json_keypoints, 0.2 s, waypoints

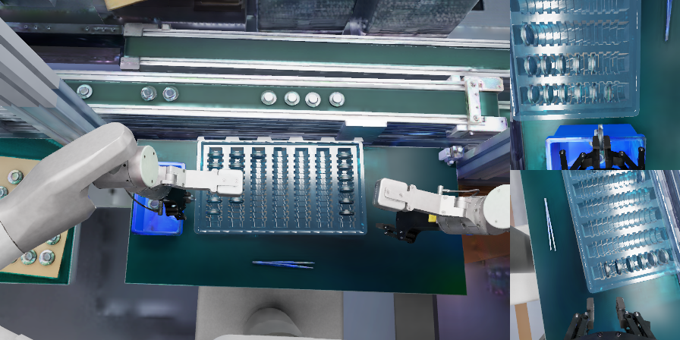R 292 -187 150, 8 46 -88, 98 -18 0, 28. L 324 197 96, 0 -20 -98, -100 -3 0, 5. Camera 183 53 961, 23 1 -97, 3 -100 0
{"right": {"points": [281.9, -242.6, 255.8, 267.7, -183.0, 149.8, 315.4, -191.5, 149.7]}, "left": {"points": [324.0, 220.3, 213.9, 311.5, 196.4, 96.3, 336.6, 197.0, 96.2]}}

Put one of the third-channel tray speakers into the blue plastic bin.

{"right": {"points": [282.1, -242.6, 255.8, 267.0, -182.9, 149.8, 316.2, -191.6, 149.7]}, "left": {"points": [305.7, 274.5, 207.3, 295.9, 249.4, 90.0, 315.9, 250.2, 89.8]}}
